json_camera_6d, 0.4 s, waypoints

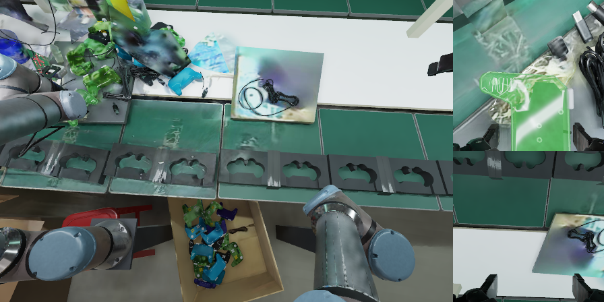R 462 -167 407, 0 -18 98, -100 -1 0, 88. L -592 -182 788, -5 8 100, -75 -66 1, 87. Camera 1507, 1 -33 -94
{"right": {"position": [0.462, -0.167, 0.407], "rotation": [-0.013, 0.983, 0.183, -1.000, -0.014, 0.000], "gripper": 0.088}, "left": {"position": [-0.592, -0.182, 0.788], "rotation": [-0.658, 0.747, -0.096, -0.751, -0.660, 0.014], "gripper": 0.087}}

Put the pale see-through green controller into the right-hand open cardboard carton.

{"right": {"position": [0.462, -0.167, 0.407], "rotation": [-0.013, 0.983, 0.183, -1.000, -0.014, 0.000], "gripper": 0.088}, "left": {"position": [-0.592, -0.182, 0.792], "rotation": [-0.658, 0.747, -0.097, -0.751, -0.660, 0.013], "gripper": 0.048}}
